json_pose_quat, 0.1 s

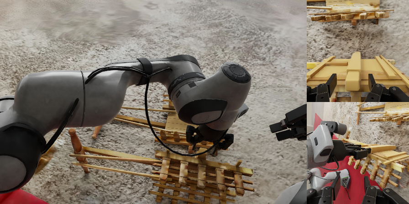R 430 -387 444, -7 80 -59, 19 -57 -80, 46. L 456 -213 280, 9 7 -99, -1 -100 -7, 61. Camera -47 -148 986, 69 14 -71, 20 -98 0
{"right": {"position": [0.430, -0.387, 0.444], "rotation": [0.450, -0.887, -0.102, -0.011], "gripper": 0.046}, "left": {"position": [0.456, -0.213, 0.280], "rotation": [0.035, -0.998, 0.007, -0.045], "gripper": 0.061}}

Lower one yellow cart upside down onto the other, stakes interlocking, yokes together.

{"left": {"position": [0.460, -0.214, 0.254], "rotation": [0.027, -0.998, 0.001, -0.058], "gripper": 0.062}}
